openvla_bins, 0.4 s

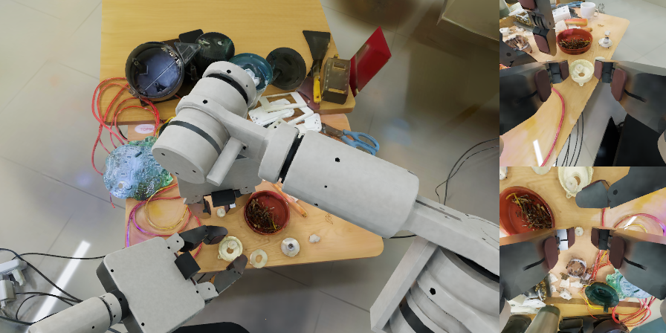R -75 98 818, -12 43 89, -97 12 -19, 44. L -43 180 781, 56 -12 82, 58 76 -28, 59. Base. Camera 813, 12 -43 -90

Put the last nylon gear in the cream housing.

129 126 129 129 128 128 110 128 128 128 128 128 128 147 128 128 128
